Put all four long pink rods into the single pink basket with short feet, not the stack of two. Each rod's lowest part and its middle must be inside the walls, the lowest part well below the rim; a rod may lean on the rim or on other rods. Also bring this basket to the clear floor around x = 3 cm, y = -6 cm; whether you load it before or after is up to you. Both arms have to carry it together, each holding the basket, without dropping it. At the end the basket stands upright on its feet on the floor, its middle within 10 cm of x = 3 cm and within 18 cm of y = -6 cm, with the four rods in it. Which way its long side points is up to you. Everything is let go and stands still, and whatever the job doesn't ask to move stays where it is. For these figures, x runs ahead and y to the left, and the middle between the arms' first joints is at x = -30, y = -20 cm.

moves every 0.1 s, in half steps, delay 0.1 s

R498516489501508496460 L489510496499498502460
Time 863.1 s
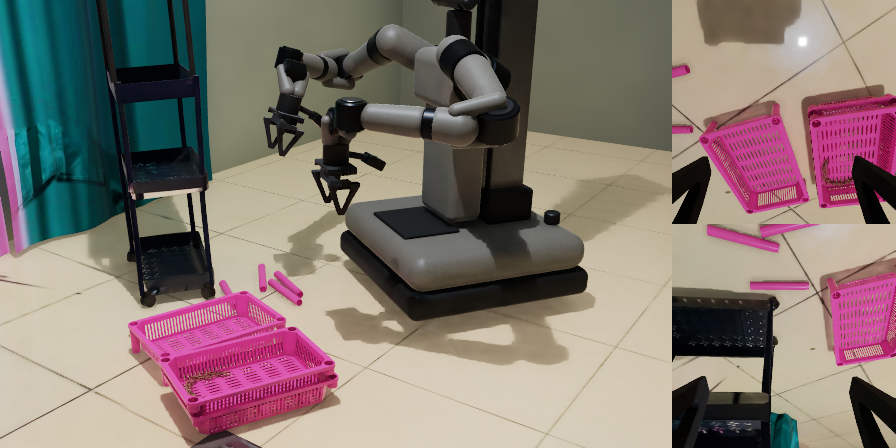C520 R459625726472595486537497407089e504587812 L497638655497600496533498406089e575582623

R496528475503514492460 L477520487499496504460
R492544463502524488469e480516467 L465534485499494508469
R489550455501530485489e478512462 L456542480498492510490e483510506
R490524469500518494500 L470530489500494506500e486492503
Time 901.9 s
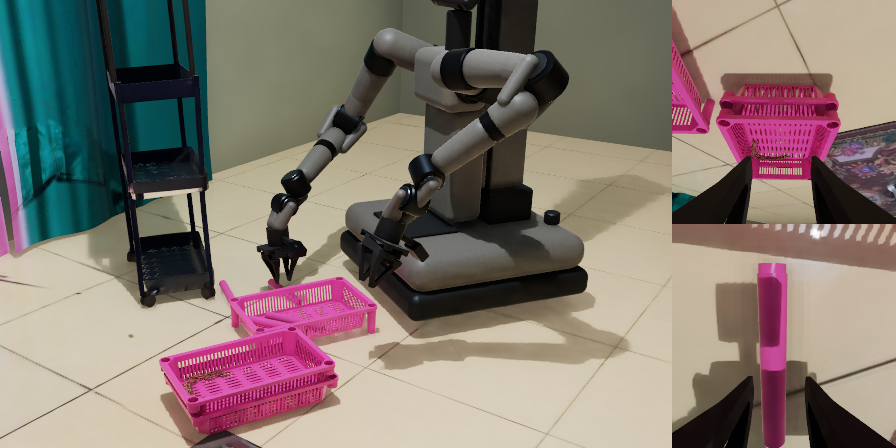C520 R463709716509599487417501445032e506618787 L514668623460589478548500412037e595562625

R503508514
R500504511
hold
R500498496
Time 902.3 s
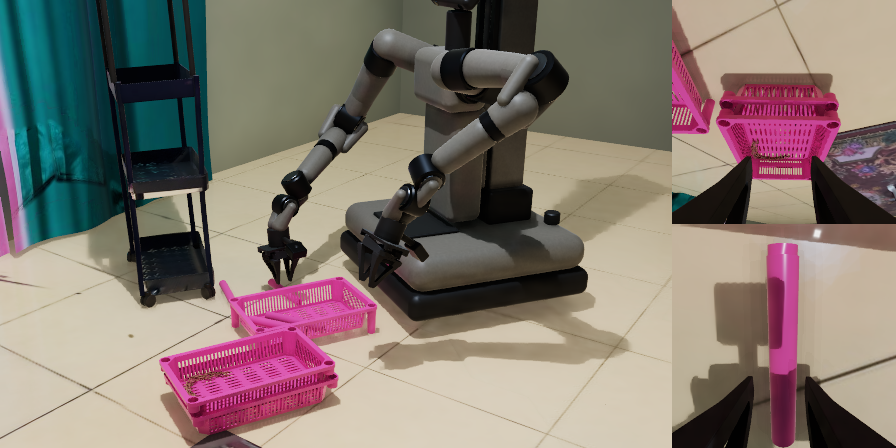C520 R463711719509599487416501446032e506618789 L514668623460589478548500412037e595562625

hold
R504502495498500499507
R507504492498500499507
R510508489
R510508491
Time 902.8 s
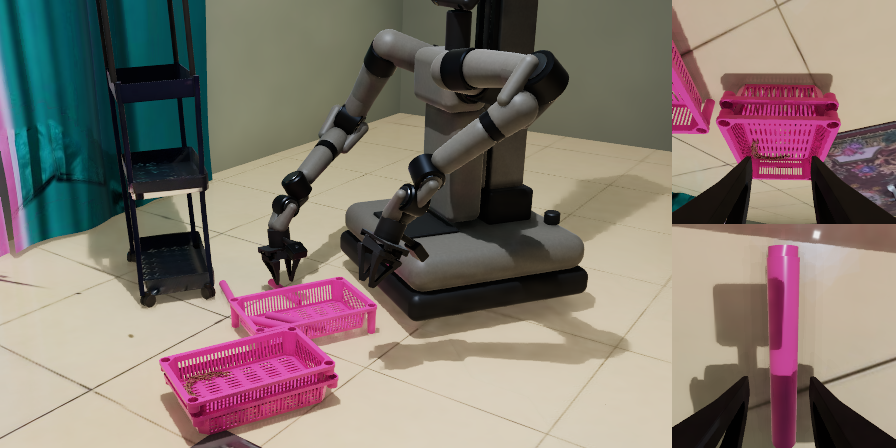C520 R464711719509599486416500446038e507618789 L514668623460589478548500412037e595562625

R507510492
R503514497
R502520501
R504520501
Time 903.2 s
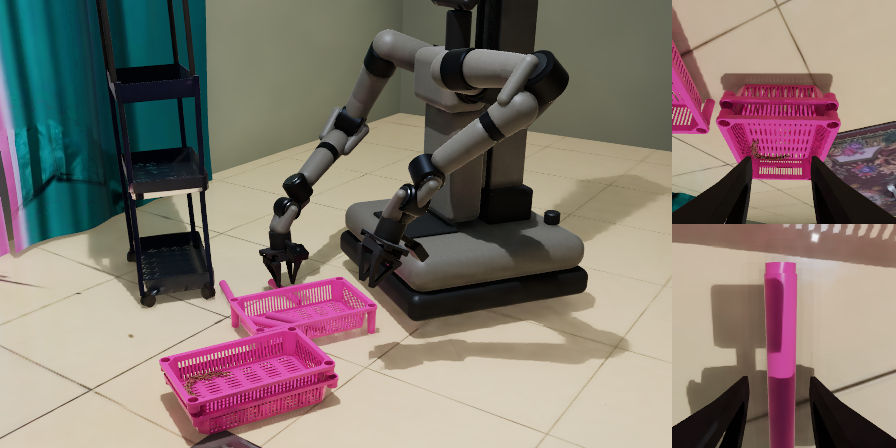C520 R464713717509599486416500446038e507619788 L514668623460589478548500412037e595562625

R502518501
R498516499
R497514501
R500512500
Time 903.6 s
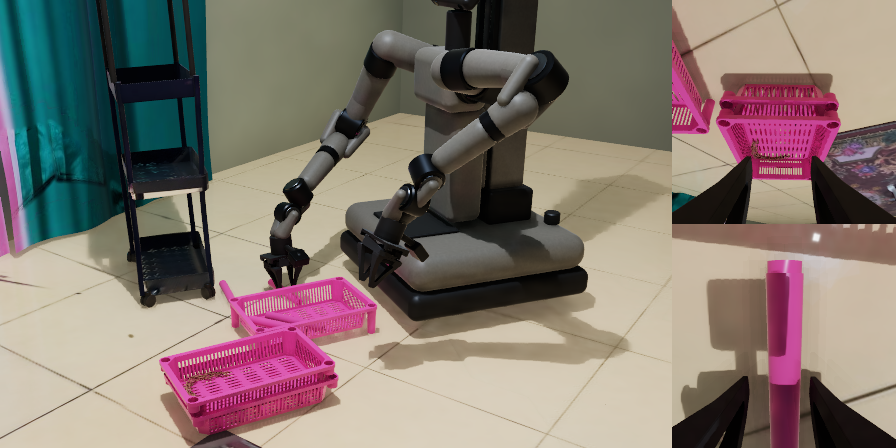C520 R465716717510599486416500446038e507621786 L514668623460589478548500412037e595562625

R500510500
R500510500
R500506500
hold
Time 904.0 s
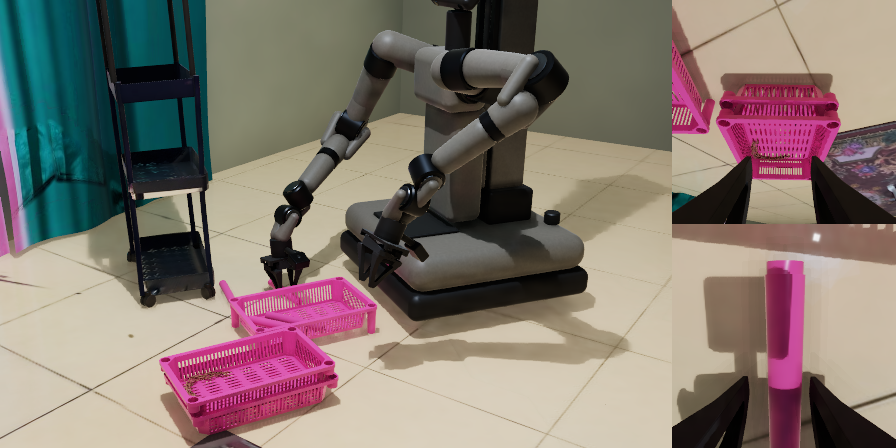C520 R465717717510599486416500446038e508621785 L514668623460589478548500412037e595562625

hold
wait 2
R497502501500500500461
R499502502500500500461
R500502500500500500477
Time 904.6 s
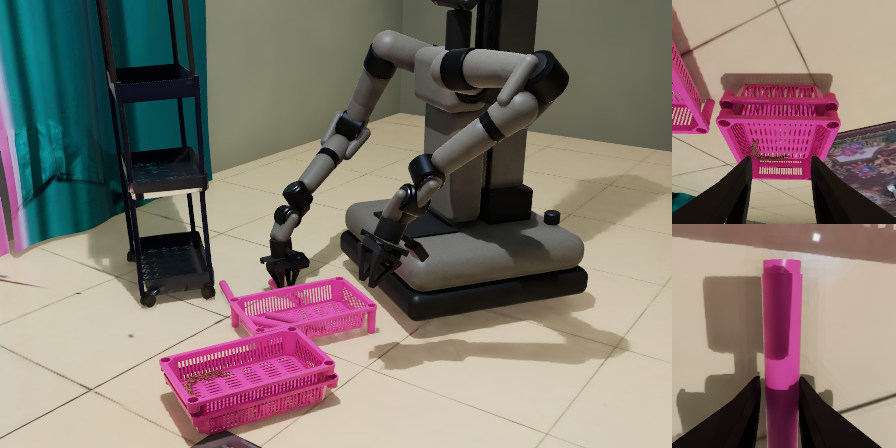C520 R465717717510599486416500446021e508621785 L514668623460589478548500412037e595562625

R500502500502500501482
R500500500500500500482
R502500501500500500482
R501476503
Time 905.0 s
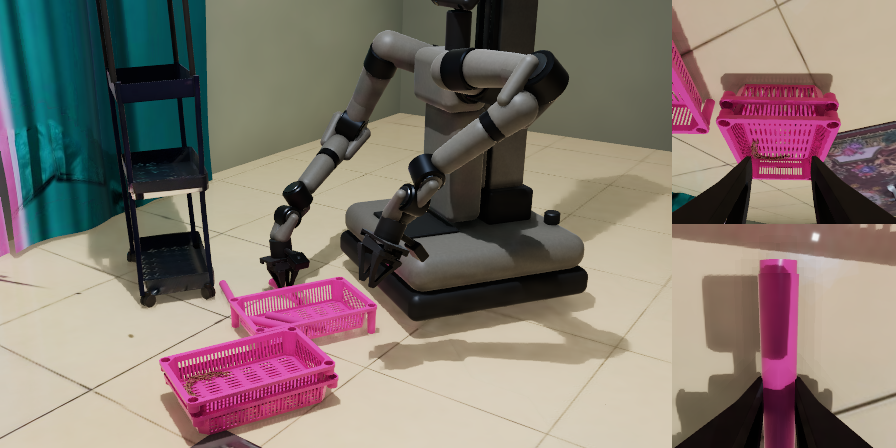C520 R464717717509599486416500445018e508621786 L514668623460589478548500412037e595562625

R503452499500498500490
R503422499500486500490
R497402501502478501490
R500404487502476501490
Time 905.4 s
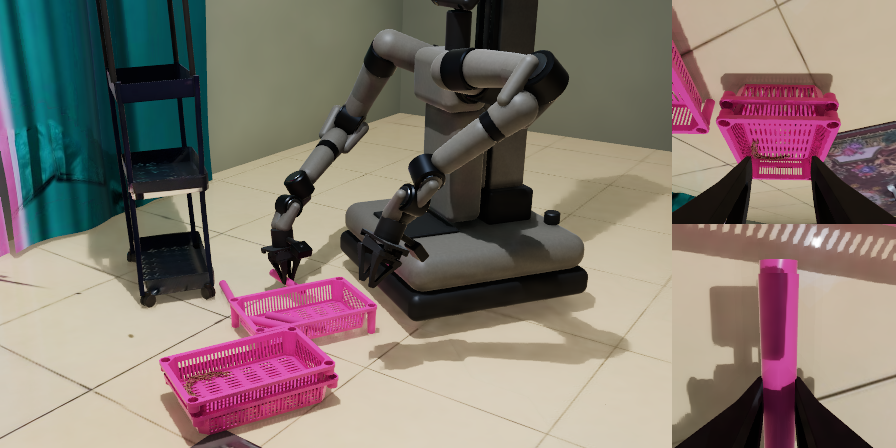C520 R466707716510598485419499441018e506617789 L514668623460589478548500412037e595562625

R510416472502474501490
R526444452501474498490
R532464442501474498490
R526480454500482500490
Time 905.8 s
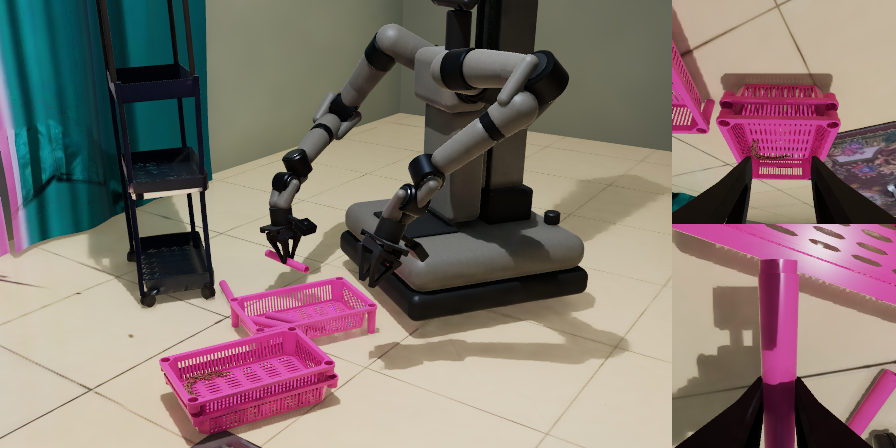C520 R467693709511599488430499428018e502610790 L514668623460589478548500412037e595562625

R527490450500482500490
R525496443502480501490
R533498433501478498490
R535496428501476498490
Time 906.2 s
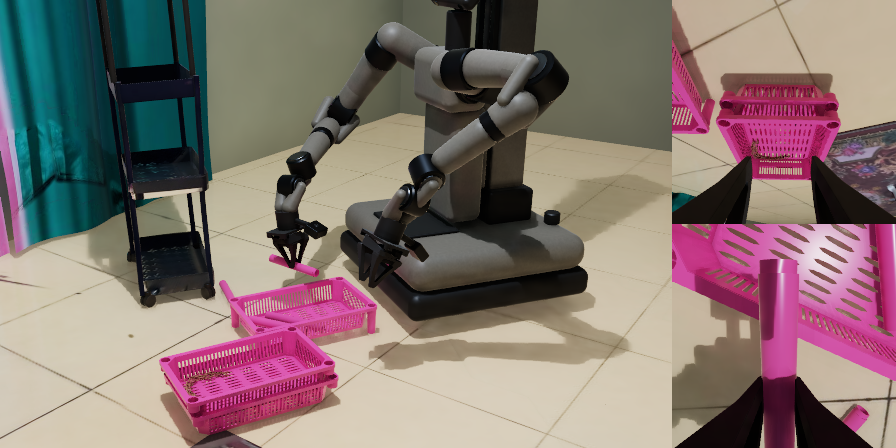C520 R472692698513599489440499420018e501612783 L514668623460589478548500412037e595562625

R531498433502478501490
R531498433500478500490
R533508433501478498490
R529518438502482501490
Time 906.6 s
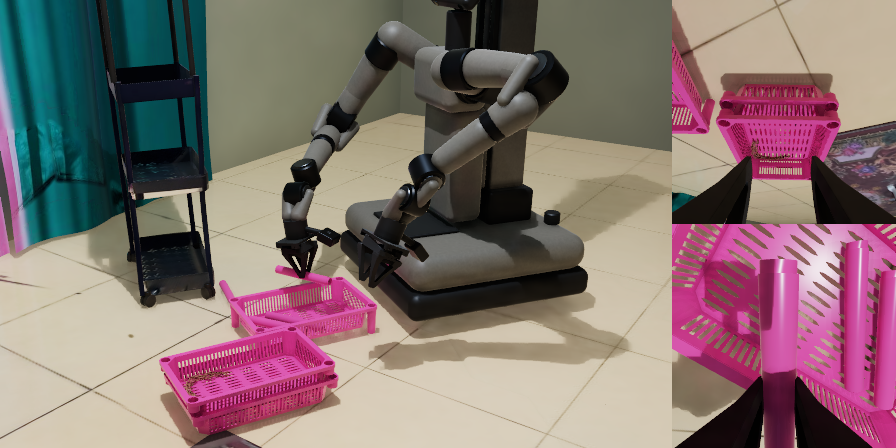C520 R478693685515599491452499412018e500614772 L514668623460589478548500412037e595562625

R528518447500484500490
R526530454499490497490
R519546466
R518540475
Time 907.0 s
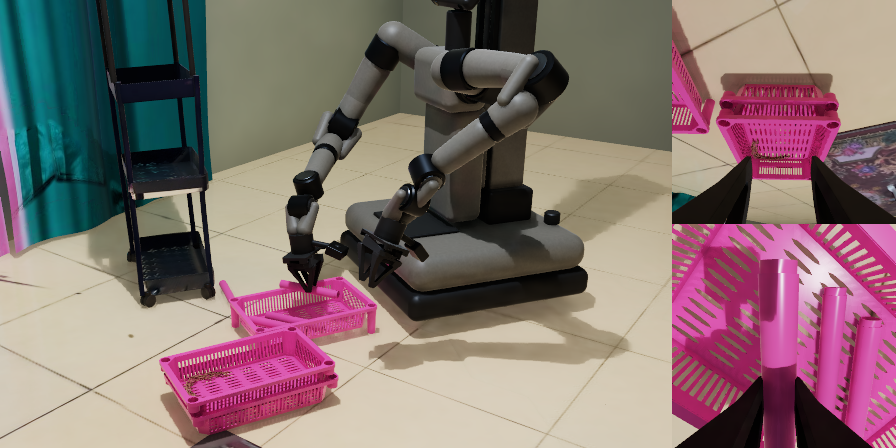C520 R482698676515599494460500408018e501617761 L514668623460589478548500412037e595562625

R509530482
R500528487
R498526495
R504522495
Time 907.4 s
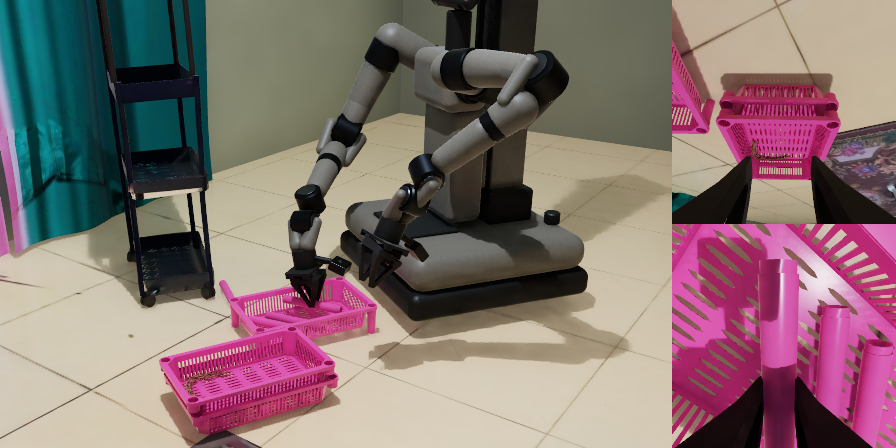C520 R484706673516599494460500408018e504619756 L514668623460589478548500412037e595562625

R504518495
R500512494
R500512496
R500512496
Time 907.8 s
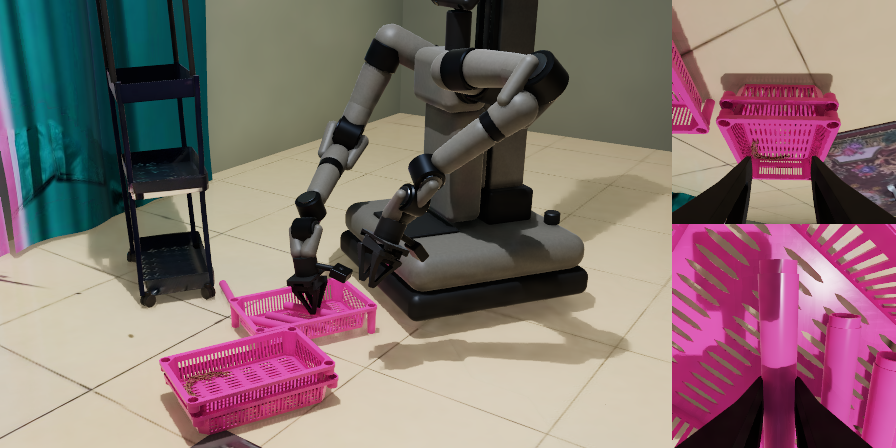C520 R484710673516599494460501408018e505620754 L514668623460589478548500412037e595562625

R500512496
R501510496
R501502496
hold
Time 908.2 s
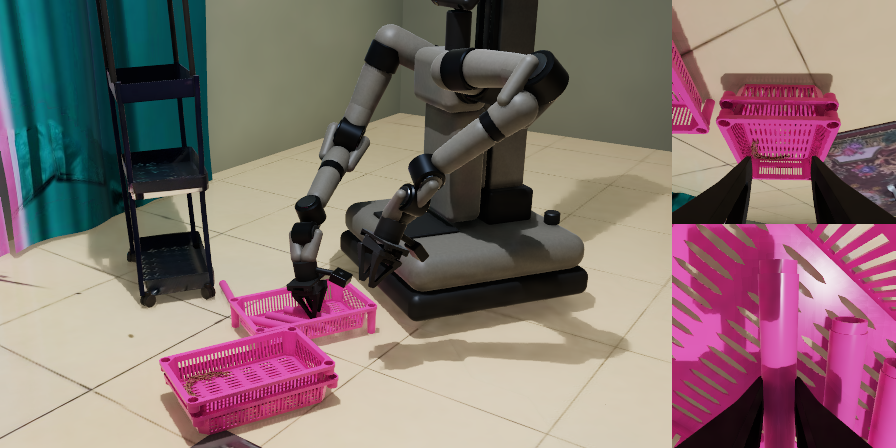C520 R484712673516599494460501408018e506621752 L514668623460589478548500412037e595562625

R499498497
hold
R499498497
R499498497
hold
R499498497499500502516
R498498499499500502516
R499502502502500501514
hold
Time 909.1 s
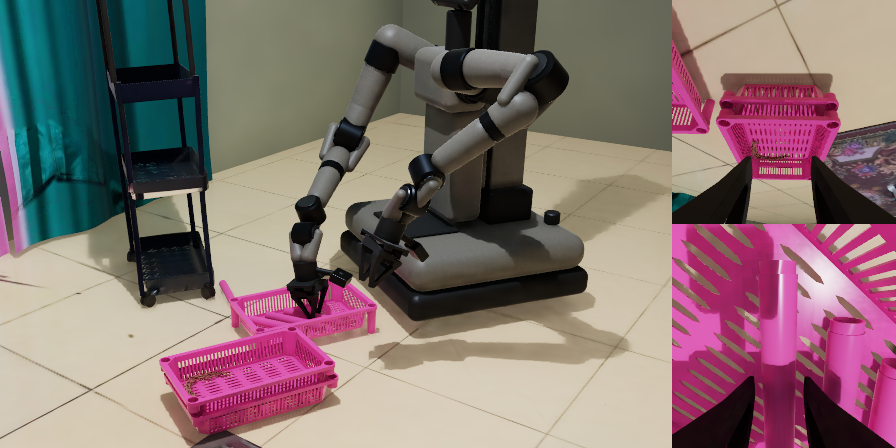C520 R484712672515599493460500408031e506621752 L514668623460589478548500412037e595562625

hold
hold
hold
R499476502500502500500
R499452502
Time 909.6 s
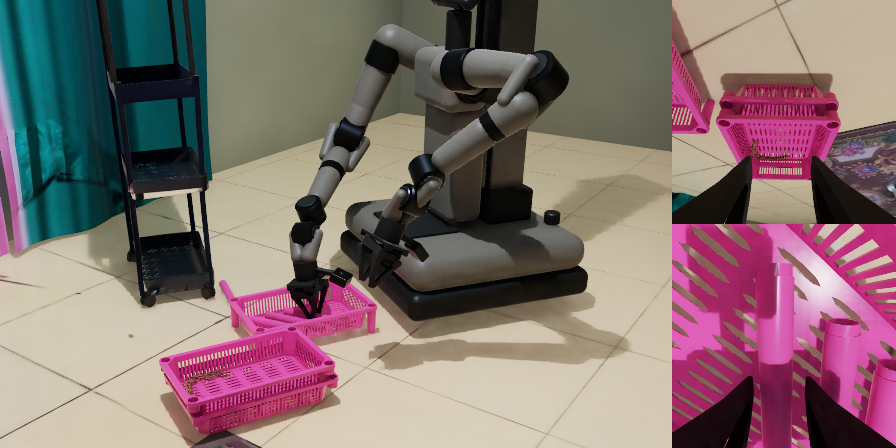C520 R484711672515599493460500408032e505621753 L514668623460589478548500412037e595562625

R492428505497512501500
R479418516497522503500
R461434530497526503500
R447456540499526502500
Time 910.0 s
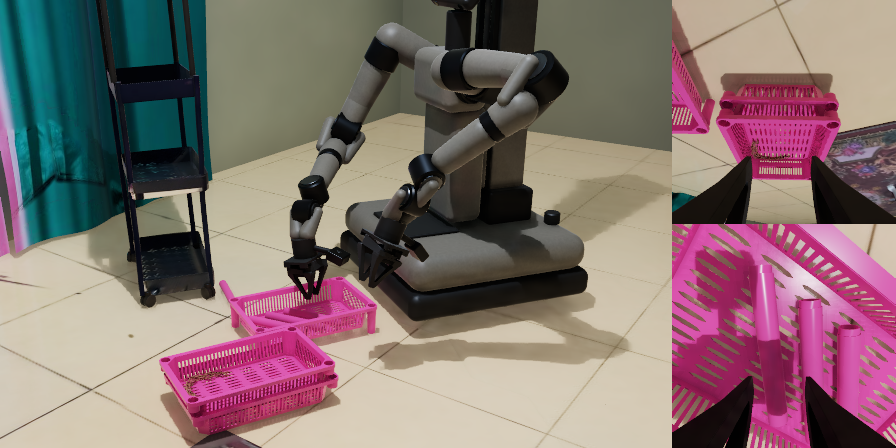C520 R482697671513598487451495413032e503619760 L514668623460589478548500412037e595562625

R437480545499526502500
R432494545499526504500
R445498533497522503500
R444500530495522502500
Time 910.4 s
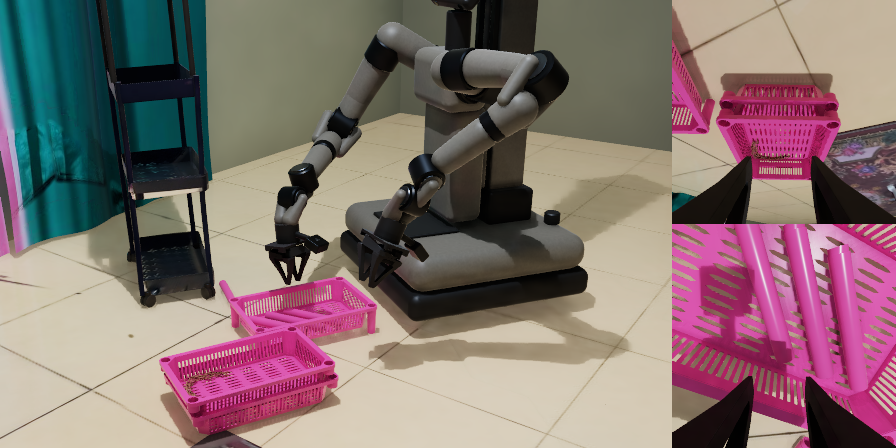C520 R470693680508599485436494423032e501617767 L514668623460589478548500412037e595562625

R441504532494524504500
R443508534497526503500
R444510535497524503500
R439510537495526502500
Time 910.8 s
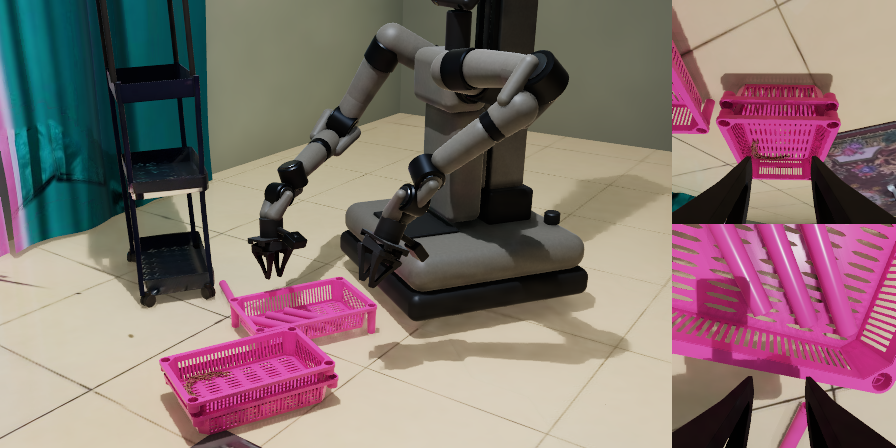C520 R458692685502598480426488434032e501617770 L514668623460589478548500412037e595562625

R440510540497526503500
R440514540499524504500
R442514536497524503500
R440514535497524503500
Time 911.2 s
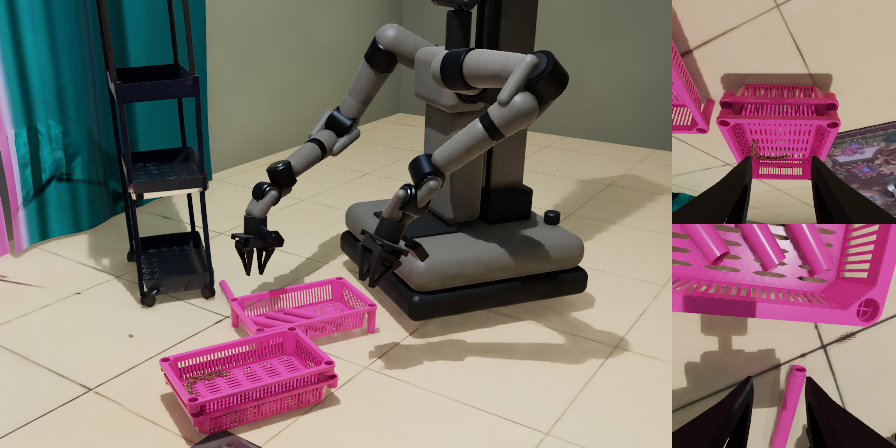C520 R445694693495598478416485448032e501618771 L514668623460589478548500412037e595562625

R449526528497522503500
R458532521497518503500
R468532516497514501500
R483518506497508501500
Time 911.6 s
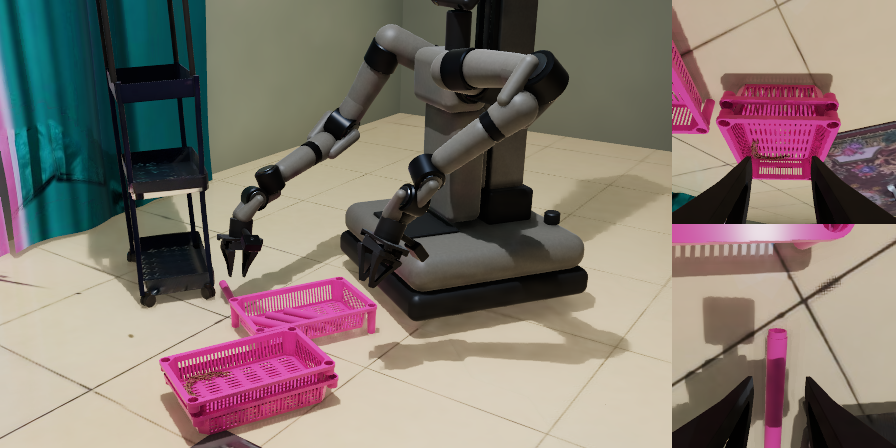C520 R435699700490597478409482462032e501618769 L514668623460589478548500412037e595562625

R492518497
R497526497
R498528499
R498524499500502500500
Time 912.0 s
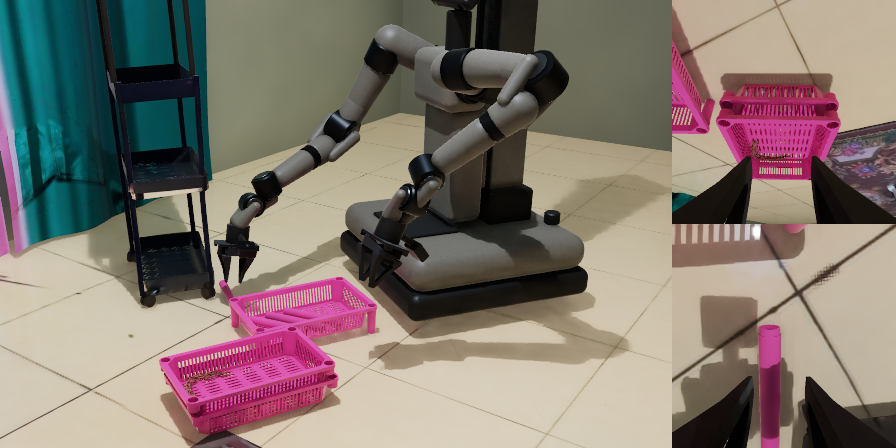C520 R433703701489597478409481464032e501619766 L514668623460589478548500412037e595562625

R498516495
R498512493
R499514497
R498516499e506510489
